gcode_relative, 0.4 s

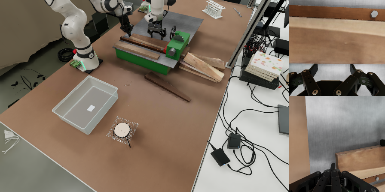R 165 -176 122, 32 1 -95, 95 1 32, 0. L 382 -108 115, 2 5 -100, -100 -8 -2, 87. Camera 862 -1145 868, -30 52 -80, 87 49 -1

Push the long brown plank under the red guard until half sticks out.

T1 G91 G1 X30.3 Y-0.1 Z0.1 A0.0 B0.0 C0.0 S0.3
T2 G91 G1 X-0.3 Y-2.2 Z0.6 A-0.7 B0.3 C0.0 S87.8
